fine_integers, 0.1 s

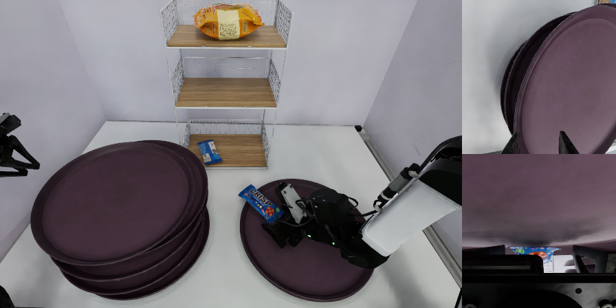R 291 -121 28, 59 61 -53, -71 70 2, 90. L 268 444 227, 33 -36 -87, 18 -88 44, 33. Camera -84 5 589, 75 0 -66, 1 -100 1
29110,-12136,2763,-8207,20045,4852,9018,26761,44429,22743,26660,3530,4042,3290

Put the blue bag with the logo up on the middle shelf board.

29695,-11648,2487,-8211,19601,4773,8342,26769,44435,22750,26644,3529,4045,3380
